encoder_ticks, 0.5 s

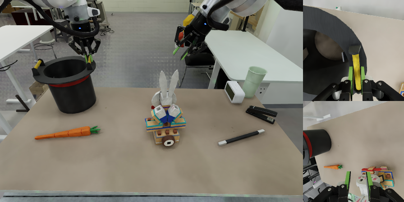R joints 10 3 9 -102 30 117 21, 576 -111 294, 9 49 -87, -16 -85 -50, 30. L joints 9 21 -24 -79 8 99 -24, 658 284 231, 1 -2 -100, 22 -97 2, 12. Camera -64 7 562, 78 -1 -62, -1 -100 1
2157,2084,2155,892,2385,3384,2285,30,2156,2292,1773,1150,2138,3177,1776,12

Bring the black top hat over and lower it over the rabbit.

2157,2084,2155,892,2385,3384,2285,30,2138,2290,1748,1146,2145,3174,1829,0
